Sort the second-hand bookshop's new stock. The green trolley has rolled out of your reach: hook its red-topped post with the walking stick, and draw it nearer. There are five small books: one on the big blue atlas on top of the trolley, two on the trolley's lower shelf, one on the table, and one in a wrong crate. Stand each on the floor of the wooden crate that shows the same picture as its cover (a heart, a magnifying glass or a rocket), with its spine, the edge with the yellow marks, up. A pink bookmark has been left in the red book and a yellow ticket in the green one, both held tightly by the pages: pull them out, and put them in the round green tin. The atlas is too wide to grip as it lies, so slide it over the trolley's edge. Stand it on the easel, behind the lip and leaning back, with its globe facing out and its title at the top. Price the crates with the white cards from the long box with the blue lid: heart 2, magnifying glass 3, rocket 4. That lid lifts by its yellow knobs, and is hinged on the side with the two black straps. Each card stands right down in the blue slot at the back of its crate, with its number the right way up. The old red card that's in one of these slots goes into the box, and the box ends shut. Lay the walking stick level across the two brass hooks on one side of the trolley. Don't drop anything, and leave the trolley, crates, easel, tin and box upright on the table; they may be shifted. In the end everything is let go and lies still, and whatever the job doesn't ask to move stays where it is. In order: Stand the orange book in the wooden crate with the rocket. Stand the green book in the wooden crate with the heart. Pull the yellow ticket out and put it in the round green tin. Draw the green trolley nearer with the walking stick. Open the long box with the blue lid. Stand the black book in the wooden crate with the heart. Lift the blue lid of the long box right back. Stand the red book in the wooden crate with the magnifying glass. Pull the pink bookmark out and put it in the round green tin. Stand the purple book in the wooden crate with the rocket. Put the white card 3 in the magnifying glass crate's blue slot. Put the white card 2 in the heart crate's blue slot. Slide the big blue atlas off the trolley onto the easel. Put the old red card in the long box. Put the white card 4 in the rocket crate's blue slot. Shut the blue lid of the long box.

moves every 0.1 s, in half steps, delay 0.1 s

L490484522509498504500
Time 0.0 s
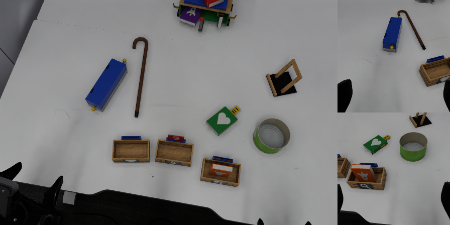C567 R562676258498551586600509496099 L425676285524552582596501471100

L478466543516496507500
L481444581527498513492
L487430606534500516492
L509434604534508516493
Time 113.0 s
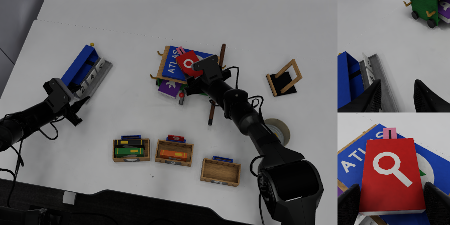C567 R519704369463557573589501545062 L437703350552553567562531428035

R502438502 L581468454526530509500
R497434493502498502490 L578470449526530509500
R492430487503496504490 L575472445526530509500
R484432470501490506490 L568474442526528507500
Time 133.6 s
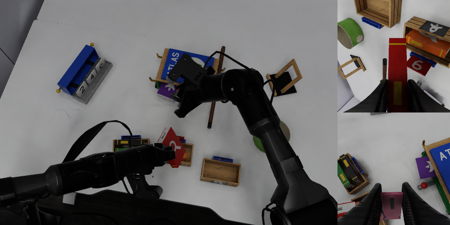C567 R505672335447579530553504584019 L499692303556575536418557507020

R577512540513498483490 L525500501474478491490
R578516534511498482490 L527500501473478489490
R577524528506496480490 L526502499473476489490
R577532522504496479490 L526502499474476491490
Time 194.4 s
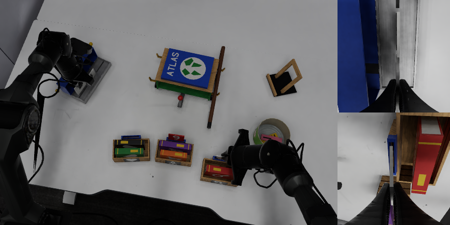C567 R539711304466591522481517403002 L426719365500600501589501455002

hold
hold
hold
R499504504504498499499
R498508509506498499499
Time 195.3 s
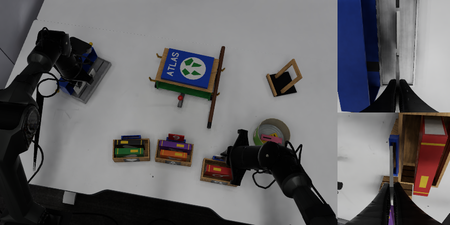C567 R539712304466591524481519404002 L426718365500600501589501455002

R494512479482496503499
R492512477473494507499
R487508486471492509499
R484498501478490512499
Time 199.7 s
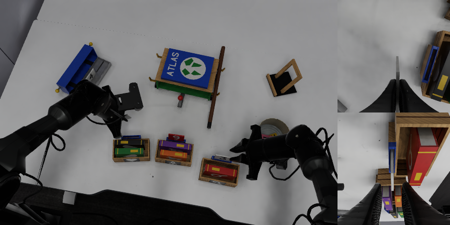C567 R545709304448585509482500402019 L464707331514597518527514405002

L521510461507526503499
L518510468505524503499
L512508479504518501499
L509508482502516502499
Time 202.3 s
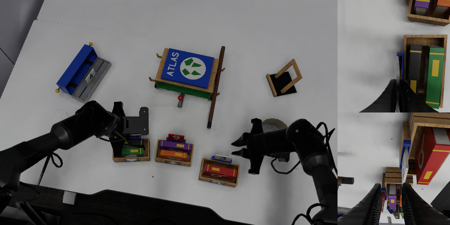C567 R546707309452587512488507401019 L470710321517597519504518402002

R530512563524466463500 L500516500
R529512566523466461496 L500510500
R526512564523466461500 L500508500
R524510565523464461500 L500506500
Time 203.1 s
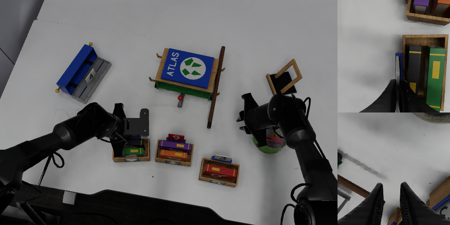C567 R552707329481596521530526408016 L470712321517597518504518402002

R509508570521462461495
R503506571521460461500
R499504571521460461500
R495502570521460461500
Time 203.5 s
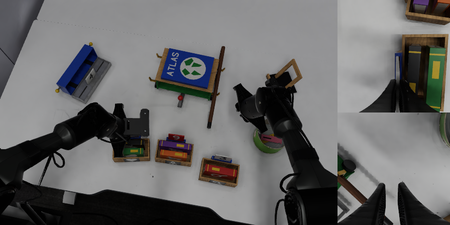C567 R553708339494596528552527419011 L470712321517597518504518402002

R491500571522460463500
R485498572522460463500
R481496573522460463500
R475492574522460463500
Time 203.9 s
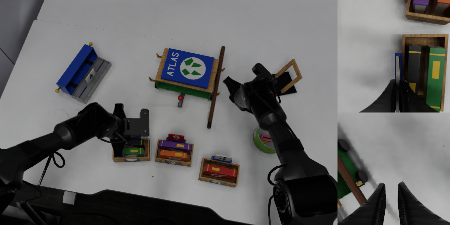C567 R552708349505593538571523434011 L470712321517597518504518402002

R471490573522460463500
R465486572522460463500
R462484570522460465500
R471490550518470474500
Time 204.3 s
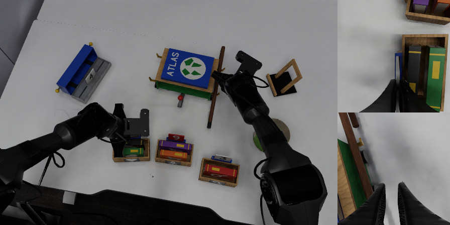C567 R547706359513587548586515451011 L470712321517597518504518402002

R474488544516474479495
R473488540515476481495
R471486540515476481500
R472488536513478483500
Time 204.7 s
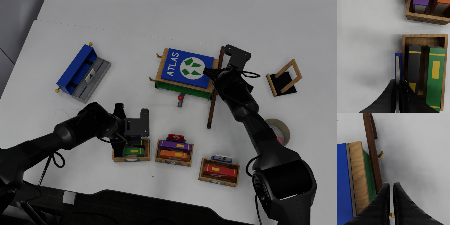C567 R543704365515582556592508463002 L470712321517597518504518402002

R479492528510484488500
R482494524510486488496
R482494522508486490500
R480494522510486490500
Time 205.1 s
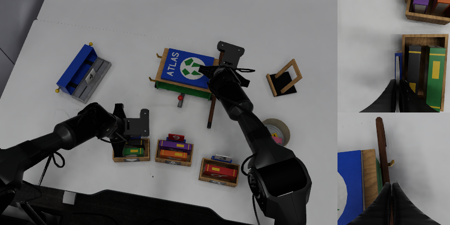C567 R541703369516578560595504468000 L470712321517597518504518402002

R478492523510486490500
R480492522510486490500
R481494520508486490500
R485496515507490493500
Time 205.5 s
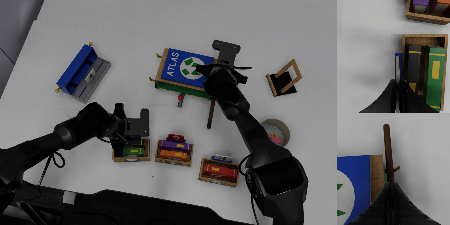C567 R539702371517576563596502473000 L470712321517597518504518402002

R488498512505492495500
R490498510504492497500
R490500510504492497500
R491500508504494497500
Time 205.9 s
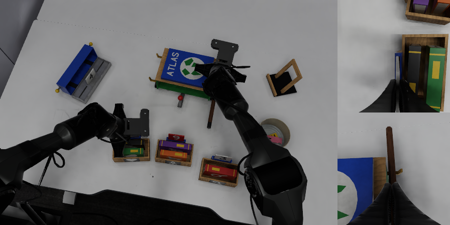C567 R539702372517575564597501474000 L470712321517597518504518402002

R491500506504494497500
R495500505
hold
hold
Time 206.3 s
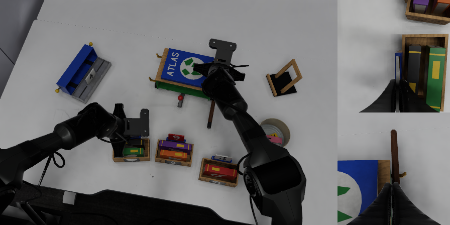C567 R538701373516574566597500477000 L470712321517597518504518402002

hold
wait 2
R500512498
R498524498
R495542497498502500500
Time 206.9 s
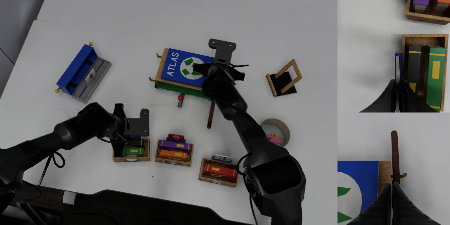C567 R538702373515573566597500478000 L470712321517597518504518402002

R495556495
R497548494496504503500
R499534496
R495516497
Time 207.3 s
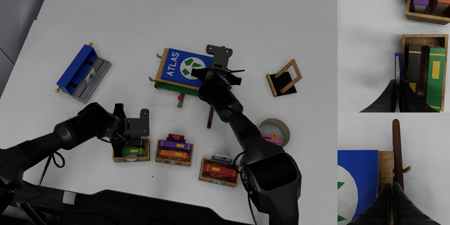C567 R537709373516574565597499477000 L470712321517597518504518402002

R490506500
R476504502
R465502507
R455498509
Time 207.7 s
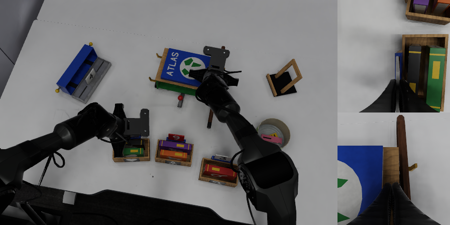C567 R535710373515574566597500478000 L470712321517597518504518402002

R446502506
R442508505496504501500
R440512503494504503500
R440512503494504503500
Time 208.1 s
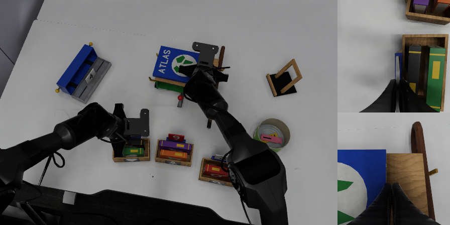C567 R527709376516573567597499477000 L470712321517597518504518402002

R440512503494502503500
R449510501494502503500
R457512498494502501500
R478510494494502501500
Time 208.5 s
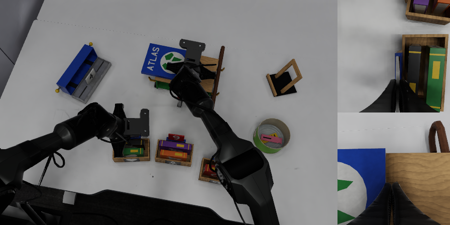C567 R518709378516573567597500477000 L470712321517597518504518402002

R494510489494502501500
R510492486494502503500
R517474484494502503500
R520456486
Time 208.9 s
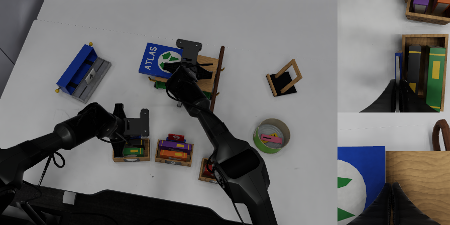C567 R517709378516574566597499477000 L470712321517597518504518402002

R521444490
R521458492
R517474495
R514484497498506502500
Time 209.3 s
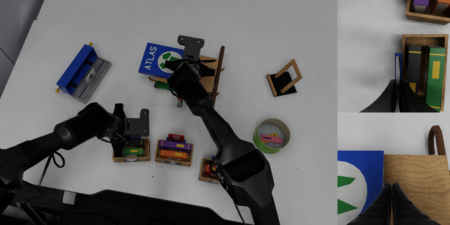C567 R518703377515574565598499479000 L470712321517597518504518402002

R510490498
R510488498
R509492496
R507494497
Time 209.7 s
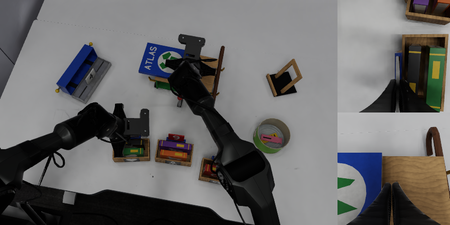C567 R518702376516574565597499478000 L470712321517597518504518402002

R506494499
R504494499
R502496500
hold
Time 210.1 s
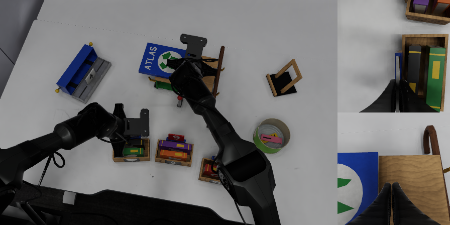C567 R519702376516575564597499476000 L470712321517597518504518402002

hold
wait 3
L500504500500500498499
L502510502
L502512502
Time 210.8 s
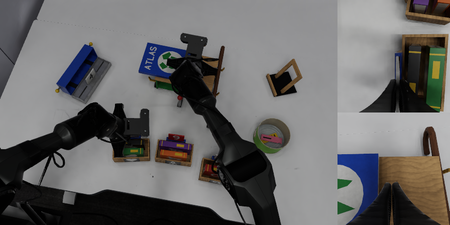C567 R519701376516575564597499476000 L470712321516597518504518402002

L500512500
L497512493498500498499
L495516483494500501499
L490516478484502503499
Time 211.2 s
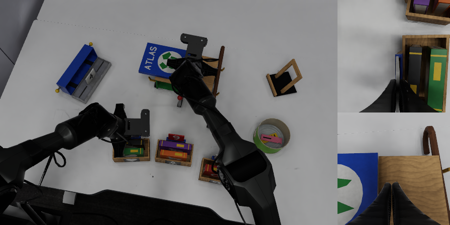C567 R519702376516575564597499476000 L470713321517597518503518402002

L487516474472502503499
L480516481469496506499
L476512492469492510499
L477512498477488521499
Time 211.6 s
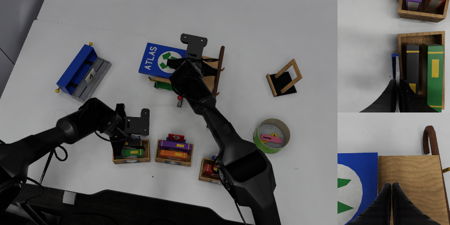C567 R519702376516575564597499476000 L469714320516598511501511401002

L478512500483488530499
L488512502487490529499
L496512503492496522499
L500510502493498518499
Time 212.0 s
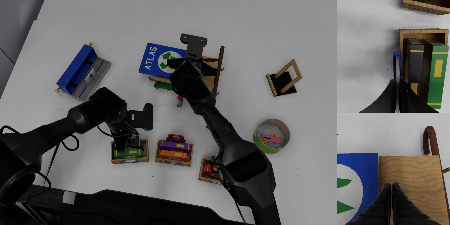C567 R519702376516575564597499476000 L468715321504600501506501400002

L502506502496500511499
L505504503499500504499
L509504506502500498499
L514506508503502493499
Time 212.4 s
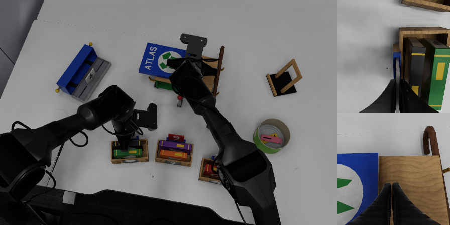C567 R519702376516575564597499476000 L468716321498600499505499400002

L514504508503502493499
L511504506
L509502504
L509502502
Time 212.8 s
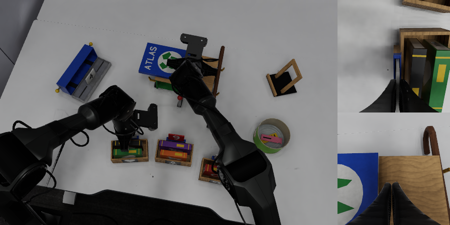C567 R519702376516575564597499476000 L469717322498600499505499400002

L507502503
L509502504
L507502503
hold
hold
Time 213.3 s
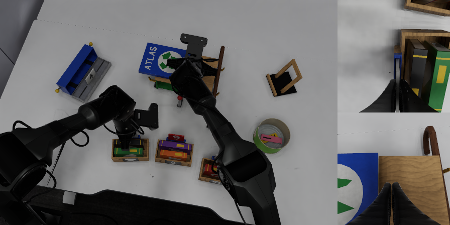C567 R519702376516575564597499476000 L470717322500600500504500400002

hold
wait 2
L498502498500498502514
L498500498500498502507
hold
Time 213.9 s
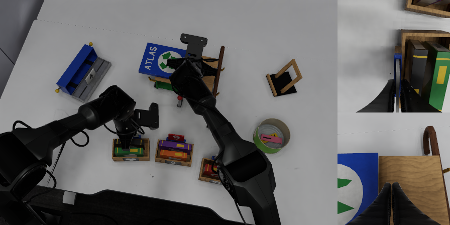C567 R519702376516575564597499476000 L470717323501600501504500400008

L497502496
L497502496
L497500496
L497500496
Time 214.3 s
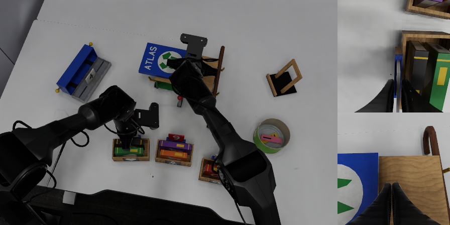C567 R519702376516575564597499476000 L470717323501600501505501400007

L498496498498502500511
L498490500500502500511
L498466500500502500507
L498444500
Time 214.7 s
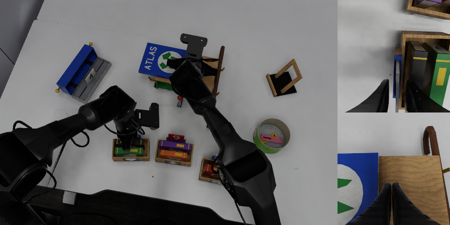C567 R519702376516575564597499476000 L470717322500600500505500400018

L501442504
L503450507504500497500
L506464521511490492500
L509470535520480486500
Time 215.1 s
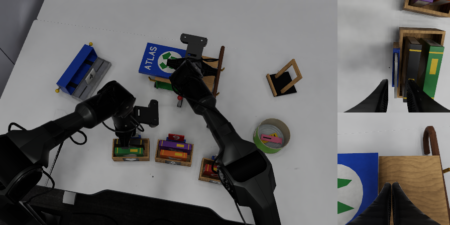C567 R519702376516575564597499476000 L470711322500600499506500400019

L510472551527470481500
L510474561530466478500
L504476564530464478500
L500476563530462476500
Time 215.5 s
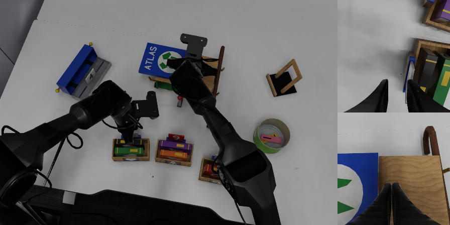C567 R519702376516575564597499476000 L472709328507599511521509403019

L497476562530462474500
L497474562529462472500
L495474562529464472500
L495472560529464470500
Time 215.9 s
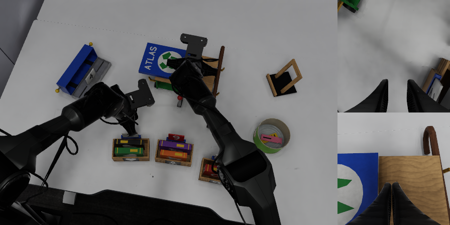C567 R519702376516575564597499476000 L472707336515595527542518411019

L493472558529466468505
L492472554528468466505
L492474552528468464500
L489474551526470463500
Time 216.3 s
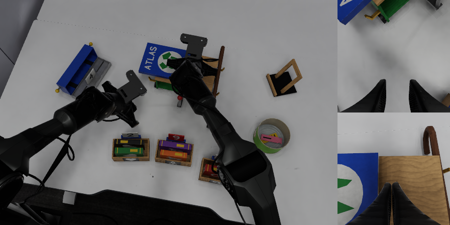C567 R519702376516575564597499476000 L471706343523588542562520424024

L488476545525470461500
L487476541523472459500
L490478534522474455500
L491478530520478456500
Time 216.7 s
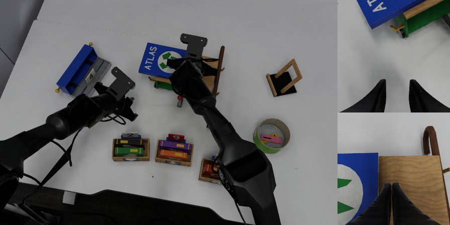C567 R519702376516575564597499476000 L469706349531578555577514437024

L492478524517478452500
L492480520513478449500
L495482515508482448500
L500484508506488448500
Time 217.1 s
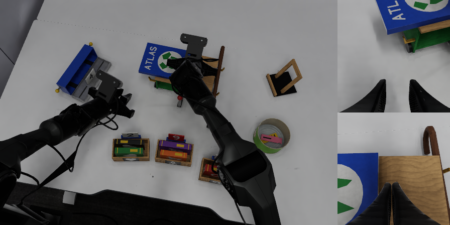C567 R519702376516575564597499476000 L467707351540565564586497450024

L503490506503488449505
L504494501499490449505
L506496501495490450500
L506494501493492450500
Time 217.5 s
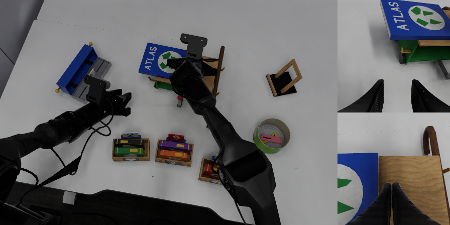C567 R519702376516575564597499476000 L467707351551553568586473457029

L509494504491494451500
L509492506489494451500
L510492508487496452500
L510492510487496452500
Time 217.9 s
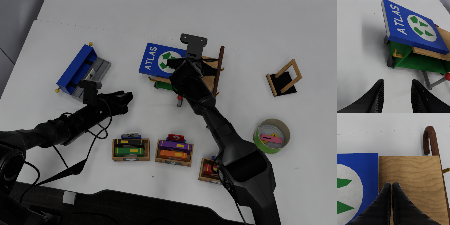C567 R519702376516575564597499476000 L468708351560544567578448465029

L509492517485496452500
L510490521483496454500
L509486529483496454505
L511482537483496454505
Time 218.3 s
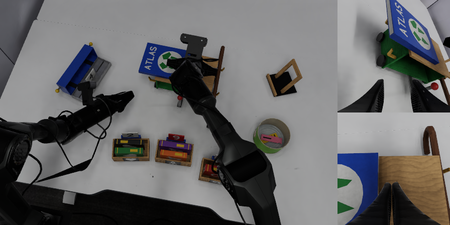C567 R519702376516575564597499476000 L469709353567536564563426476030

L512482542483498454500
L510484545483498454500
L510486551481498455500
L508488553481498455500
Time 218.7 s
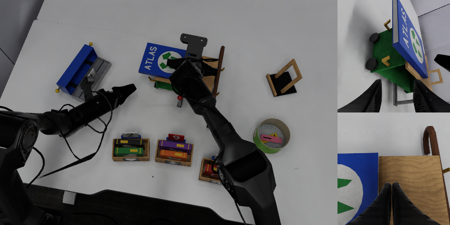C567 R519702376516575564597499476000 L471710357572529563546412487033

L505486540490500469500
L503488536491502475500
L503488536494502477500
L501488538494500477500
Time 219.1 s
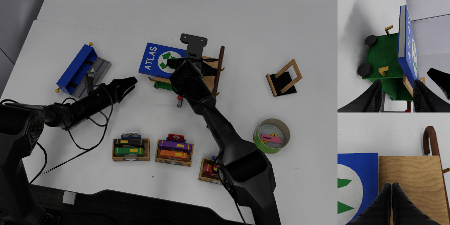C567 R519702376516575564597499476000 L472711364576522561527404500033

L500488535494500481500
L501486524499500486500
L500484522500502488500
L500484522502502489500
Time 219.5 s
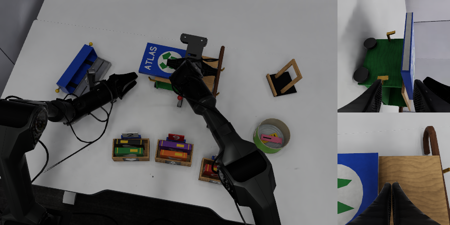C567 R519702376516575564597499476000 L473712368578519560518402507033

L499486525500502488500
L499486525500500488500
L498486523500500490500
L497484519505502493500
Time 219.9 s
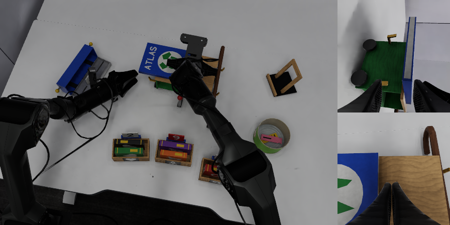C567 R519702376516575564597499476000 L473713370579517559513401511033

L498482513507502495500
L498482511507502497500
L498482509507500497500
L498482509508500499500
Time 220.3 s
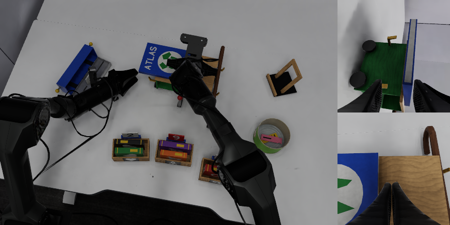C567 R519702376516575564597499476000 L473713371579516559511401512033

L498482509508500499500
L498486509506500499500
L497488507
L498492502
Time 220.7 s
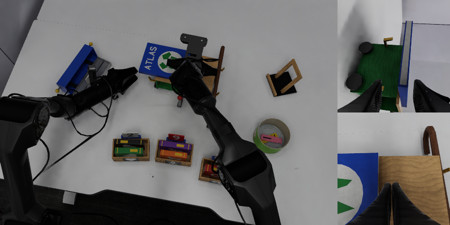C567 R519702376516575564597499476000 L473711372579514559510401510033

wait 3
L507498505
L514500508
L523500516
L533504522500500502500
